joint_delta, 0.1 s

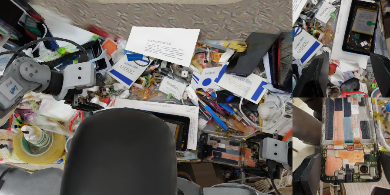R joints 0 -66 27 45 38 -54 76, 134 -280 7, 14 71 -69, 99 -16 3, 71. L joints -69 93 -60 -23 -59 22 -53, 236 98 149, 4 -73 -68, -100 -7 1, 53. Camera 9 -14 758, 35 1 -94, 3 -100 0

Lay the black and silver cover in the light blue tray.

R499497499502502503501459 L500500500500500500500501
